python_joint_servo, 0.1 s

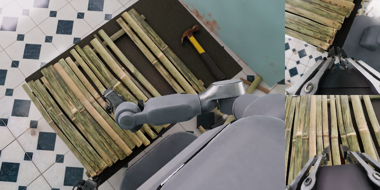R joints -43 73 -32 91 76 -24 67, 429 3 56, 50 3 -86, 4 -100 -1, 37. L joints 99 -37 -20 -102 1 5 36, 183 258 30, 20 -49 -85, -92 -39 1, 12. Camera 140 43 1157, 19 -15 -97, -62 -78 0
right.servo_j([-0.751, 1.266, -0.552, 1.590, 1.325, -0.423, 1.164])
right.gripper.move(0.037)
left.servo_j([1.731, -0.645, -0.356, -1.786, 0.011, 0.081, 0.634])
left.gripper.move(0.012)

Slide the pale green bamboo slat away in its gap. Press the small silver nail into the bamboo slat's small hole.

right.servo_j([-0.750, 1.266, -0.555, 1.586, 1.324, -0.421, 1.163])
right.gripper.move(0.036)
left.servo_j([1.727, -0.650, -0.352, -1.781, 0.015, 0.078, 0.633])
left.gripper.move(0.011)
